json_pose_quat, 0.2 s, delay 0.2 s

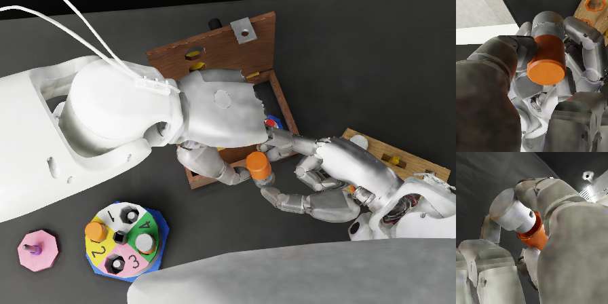R 345 -26 228, -1 95 -31, -100 0 5, 25, tips -46 -81 195, -45 -114 195, -22 -77 97, -3 -81 91, 17 -86 82. L 355 -14 270, -19 -24 -95, 47 -87 12, 25, tips -42 85 194, -41 118 194, -17 81 98, 1 83 91, 21 85 83. Camera 196 38 899, 27 -3 -96, -10 -99 0
{"right": {"position": [0.345, -0.026, 0.228], "rotation": [0.401, -0.560, 0.583, 0.430], "gripper": 0.025, "thumb": [-0.046, -0.081, 0.195], "index": [-0.045, -0.114, 0.195], "middle": [-0.022, -0.077, 0.097], "ring": [-0.003, -0.081, 0.091], "little": [0.017, -0.086, 0.082]}, "left": {"position": [0.355, -0.014, 0.270], "rotation": [0.095, 0.959, 0.235, -0.124], "gripper": 0.025, "thumb": [-0.042, 0.085, 0.194], "index": [-0.041, 0.118, 0.194], "middle": [-0.017, 0.081, 0.098], "ring": [0.001, 0.083, 0.091], "little": [0.021, 0.085, 0.083]}}

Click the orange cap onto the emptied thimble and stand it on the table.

{"right": {"position": [0.345, -0.026, 0.229], "gripper": 0.000}, "left": {"position": [0.353, -0.017, 0.261], "rotation": [0.094, 0.960, 0.235, -0.123], "gripper": 0.000, "middle": [-0.018, 0.081, 0.098]}}
